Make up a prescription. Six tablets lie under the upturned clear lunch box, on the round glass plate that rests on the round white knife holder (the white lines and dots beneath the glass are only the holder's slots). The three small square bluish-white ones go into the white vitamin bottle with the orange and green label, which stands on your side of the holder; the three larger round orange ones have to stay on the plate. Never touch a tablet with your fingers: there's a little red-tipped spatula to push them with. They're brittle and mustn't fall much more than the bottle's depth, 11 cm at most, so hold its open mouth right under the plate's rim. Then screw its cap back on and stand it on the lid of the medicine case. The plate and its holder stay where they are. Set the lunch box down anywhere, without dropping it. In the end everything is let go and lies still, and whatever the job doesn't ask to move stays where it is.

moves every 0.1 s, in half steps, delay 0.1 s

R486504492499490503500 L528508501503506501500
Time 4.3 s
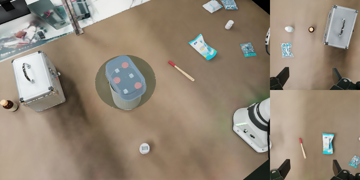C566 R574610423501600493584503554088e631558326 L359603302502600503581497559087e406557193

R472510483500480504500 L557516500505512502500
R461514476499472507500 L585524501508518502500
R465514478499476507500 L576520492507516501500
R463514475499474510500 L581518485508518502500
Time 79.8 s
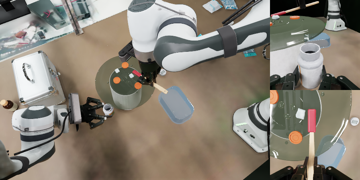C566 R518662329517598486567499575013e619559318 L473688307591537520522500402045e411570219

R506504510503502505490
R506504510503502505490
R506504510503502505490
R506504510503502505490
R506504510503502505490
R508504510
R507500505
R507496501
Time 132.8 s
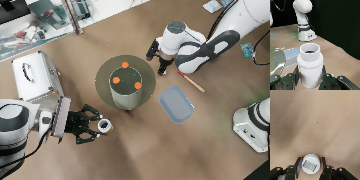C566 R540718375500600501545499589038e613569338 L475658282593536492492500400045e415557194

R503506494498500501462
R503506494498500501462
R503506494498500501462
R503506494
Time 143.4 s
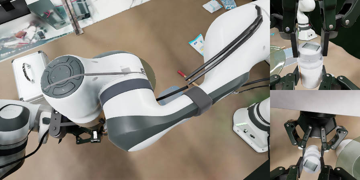C566 R471646282500600502500498600038e587578310 L474659283593537493492500400045e414557195

R501508502497554502490 L506490499
R504508503497552502490 L506488499
R504508503497552502490 L506488499
R504508503497554502490 L506488499
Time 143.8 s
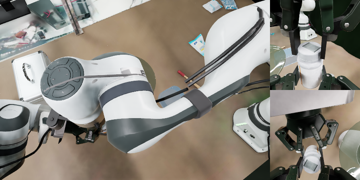C566 R471646283500600503530497595038e588577309 L474659283593537493492500400045e414557195

R504508503495554503490 L506488499
R504508503494554501490 L506488499
R504508503494554501490 L506488499
R504508503497554502490 L504490500
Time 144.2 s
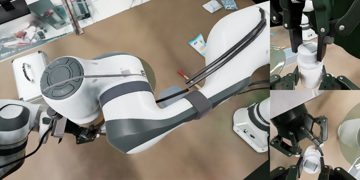C566 R471646283501600502554498584038e588577308 L474659283593536492492500400045e414557195

R504510503497554502490 L504490500
R505510502497554502490 L504492500
R505510502496556500490 L504492500
R505512502494556501490 L504494500
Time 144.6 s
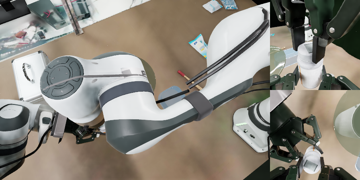C566 R471646283501600503574497567038e588576307 L475658283593536493492500400045e414557195

R505512502494558501490 L503494498
R505514502494558501490 L503496498
R504514500496558500490 L502496499
R504514500496558500490 L502496499
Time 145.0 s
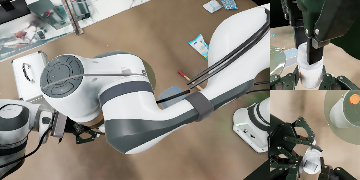C566 R471646284501600503589498545038e589576306 L475658283593536492492500400045e414557195

R504514500496544500490
R504514500494530501490
R503514498494520501490
R503514498494514501490
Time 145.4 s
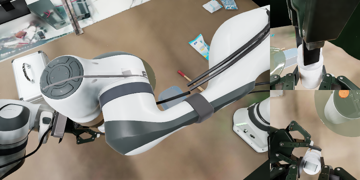C566 R472646284501600503595498532038e589576305 L475658283593536492492500400045e414557195

R503514498494512501490
R503514498494510501490
R503514498494510501490
R503514498494510501490
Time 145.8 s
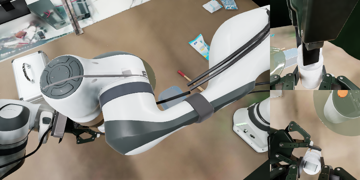C566 R471645284501600504595498531038e589576305 L475658283593536492492501400045e414557195

R503516498494508501490
R503516498493508499490
R505518497493508499490
R505518497493508499490
R505518497493508499490
R505518497493508499523
R504518495493508499523
R504518495493508499523
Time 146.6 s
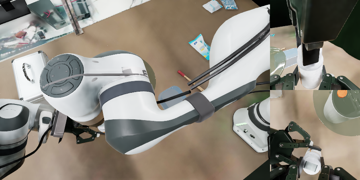C566 R471645284501600503595498530043e589576306 L475657283593536492492500400045e415557194

R504518495493506499518 L499504498
R506512494493504499506 L493512499
R509506495496504500500 L488520500
R508504493494504501500 L488522500
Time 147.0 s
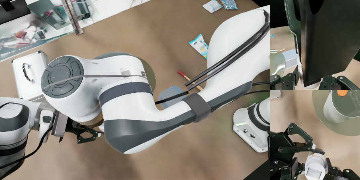C566 R471647284501600503596498529061e588576306 L476655283593536492492500400045e415557193

R508504493494502501500 L488522500
R508504493494502501500 L488520500
R509504495496502500500 L490520499
R509502495495502498500 L491520500
R509502495495502498500 L491520500
R509472495495502498500 L491520500
R509442495495502498500 L491520500
R509430495495502498500 L491520500
R526418506495502498505 L491520500
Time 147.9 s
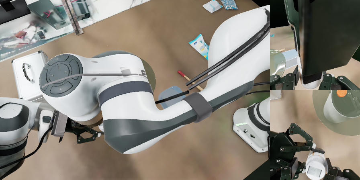C566 R470643284500600503596499528061e589576305 L476655282593536492492500400045e415557193

R544418517495502498505 L491520500
R550432520494500497505 L492516502
R565446530494500497507 L468512516502490499490
R576462538495498496507 L444508531503482501490
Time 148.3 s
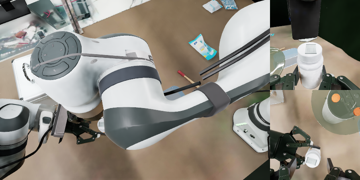C566 R473632286499600503597501526066e592573305 L475657283593536493493499400045e414557194

R587476546495496496507 L420506542503472501490
R578486537495496496500 L436502533503478498490
R580488538496496497508 L435500531503476498490
R580488538496498497508 L436500533504474500490
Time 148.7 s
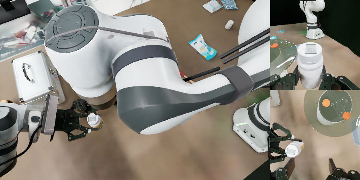C566 R480629292500600503596499526073e599568306 L464659288593536504505498400045e413557194

R587486541496498500507 L426500539503470501490
R571488534 L443498529503478501490
R575488536496498500507 L440496529503476501490
R579488539496498500508 L435496531504474500490
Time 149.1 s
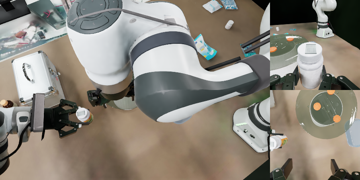C566 R488626297501600503596498526081e607563306 L454659294592536516518498402045e411557193

R583486543494498501507 L423498538503470501490
R570490535494498501500 L441496526503476501490
R554494523 L438496528504476503490
R537498509495498503500 L435496531504474503490
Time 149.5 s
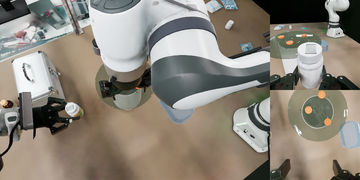C566 R495624302502600503596497526088e613560305 L443660299589536528531498405045e410557193

R525502500495498503500 L423496538503470501490
R521504497494498501500 L442494528503476501490
R520504498494498501500 L438496528503476501490
R520502498492498502500 L433496532503474501490
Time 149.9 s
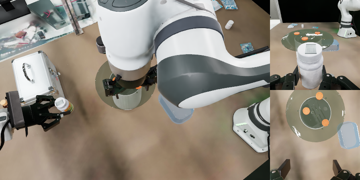C566 R496625302502600504596497526088e615559305 L433660305584536540543499410045e408557193

R518500499492498502500 L424498540503470501490
R518500499492498502500 L441498530503478501490
R519500501494498501500 L438500532500478500490
R519500501494498501500 L432500538500474500490
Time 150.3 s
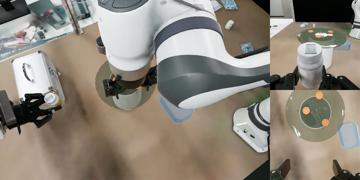C566 R496625302502600503596497526088e615559305 L424660309579536550553500415045e407557192

R519500501494498501500 L421502546500470500490
R519500501494498501500 L439500538500478500490
R519500501494498501500 L436500542502478499490
R517498502495498503500 L429500549502474499490
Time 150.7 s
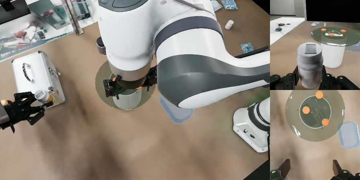C566 R497625302502600502596498527088e616559305 L413661313571537560565500424045e406557193

R514496504 L416500558502470499490
R510496501 L435502548500478500490
R506498499 L433502549500478500490
R503500496 L427502554500476500490
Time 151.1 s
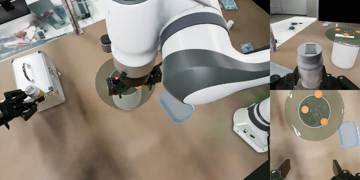C566 R499625302501600501596499527088e618558304 L402661318562537569575500433045e405558194

L416502558502472499490
L410506561502472499490
L409514562502474499490
L427514554501480502490
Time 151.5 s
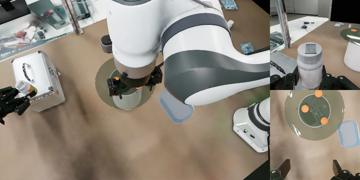C566 R499625302501600501596499528088e618558304 L390662324551536578584499445045e403559197

L436524549501486502490
L442530548501492502490
L450538542
L453542540
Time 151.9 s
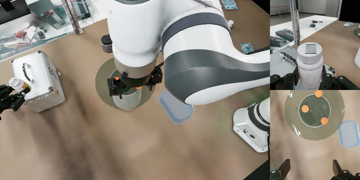C566 R499625302501600501596499528088e618558304 L382666329547537580587498450045e400562202

L468540534
L482534529
L490526524505502502490
L495522519507502501490
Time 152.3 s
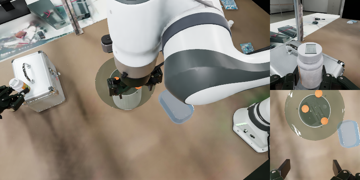C566 R499625302501600501596499528088e619558304 L379673330546539580587498451045e397565207

L496510518507502501490
L495502516507500501490
L494502515505500502522
L496502514504502503522
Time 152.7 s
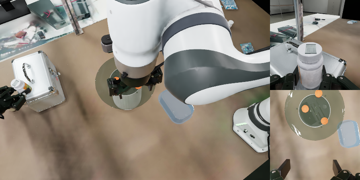C566 R499625302501600501596499528088e619558304 L378674331546537581587498451045e396566208

L496502514504502503522
L496502514504502503517
L496502514
L496502514
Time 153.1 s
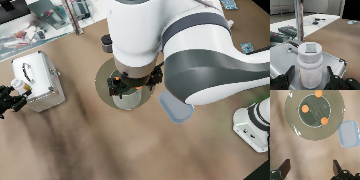C566 R499625302501600501596499528088e619558304 L379674331546537581587498451067e396566208

L496502514
L497502511
L499500510
L500498504
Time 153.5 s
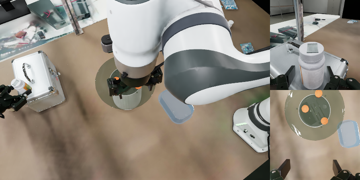C566 R499625302501600501596499528088e619558304 L378675332546537581587500451067e396566209

L502496503
L501496502
L490488483
L480478463
L471466443
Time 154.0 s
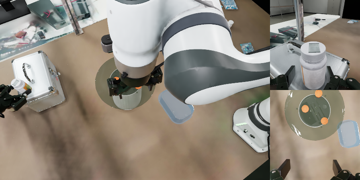C566 R499625302501600501596499528088e619558304 L376675332546537581587500451067e395566209

L471456427
L480442419498504501510
L492434420498504501510
L502434426497504499510
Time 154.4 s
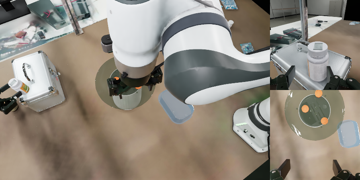C566 R499625302501600501596499528088e619558304 L369669327544535583588502452076e395564205

L513452440495504498500
L517460447494506497511
L517466452494506497511
L514468456494506497510
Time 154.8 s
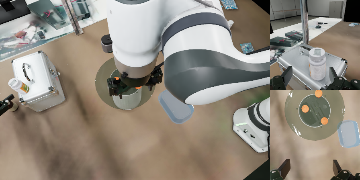C566 R499625302501600501596499528088e619558304 L368663322544534583588503452087e397561199

L512470456494504497500
L513472458492504498500
L515472457492504498500
L515472457492504498500
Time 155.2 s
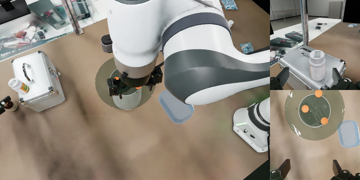C566 R499625302501600501596499528088e619558304 L366660321544534583588502452088e397560197

L515474457494504497500
L516478459494504497500
L518484463494504497500
L518488467494504497500
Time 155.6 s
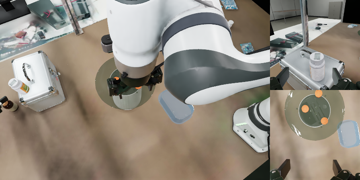C566 R499625302501600501596499528088e619558304 L366658320544534583588502452088e398560196

L519490469492504498500
L519492469492504498500
L519492469492504498500
L519492469494504497500
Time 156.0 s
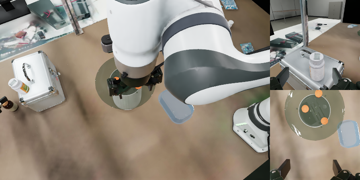C566 R499625302501600501596499528088e619558304 L366658319545534583588502452088e398559195

L519492469494504497500
L519492469494504497500
L518490470495504498500
L518490470495504498500
L515490473495502498500
L514492476495502498500
L513494479495502498500
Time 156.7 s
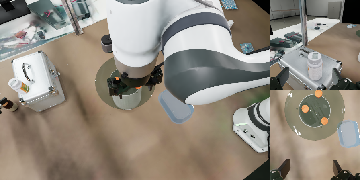C566 R499625302501600501596499528088e619558304 L367657318545535582587501451088e399559194

L512494480
L510496481
L510496481
L510496481
L510496481
L510496481
L509494483
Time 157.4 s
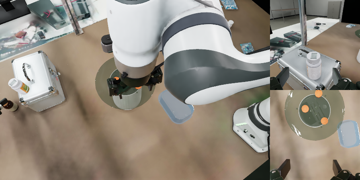C566 R499625302501600501596499528088e619558304 L368657317546536582587500451088e399559193

L505494488
L503496494
hold
hold
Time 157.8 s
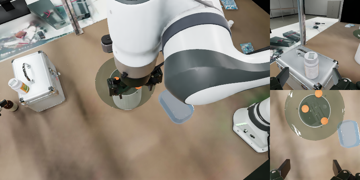C566 R499625302501600501596499528088e619558304 L368656316546536581587500451088e400558192

hold
hold
hold
hold
